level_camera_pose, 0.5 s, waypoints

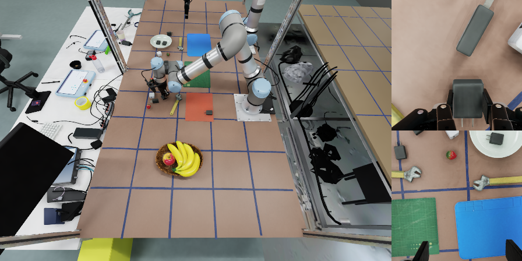R -45 679 1343, -4 100 3, 5 -3 100, 89. L -209 997 837, 0 100 0, -62 0 78, 35. Camera 1019, 3 88 48, 100 -3 0
R489670586496600503505497600089 L448749459500600500438500578035

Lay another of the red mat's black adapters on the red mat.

L481734456500600500464500593021
